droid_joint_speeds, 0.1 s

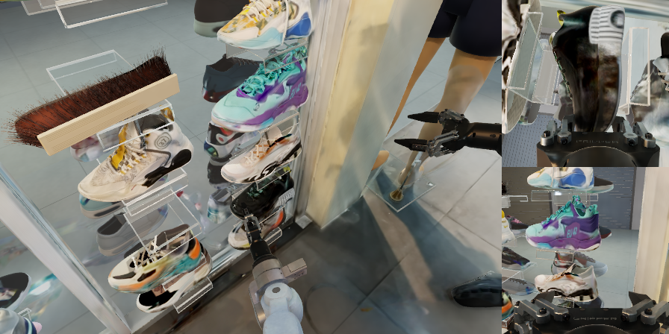R joints -97 62 71 134 40 -34 -24, 418 -324 748, 92 28 -28, 29 -96 -1, 103. L joints 35 -85 28 -46 47 12 -34, 644 -66 439, 93 -37 -2, -6 -10 -99, 51. Camera 212 261 1159, 55 -45 -71, -63 -78 0

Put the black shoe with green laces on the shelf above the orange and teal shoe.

[0.00, 0.00, 0.00, 0.00, 0.00, 0.00, 0.00, 0.00, 0.26, 0.20, 0.06, -0.43, 0.06, 0.16, -0.01, 0.89]
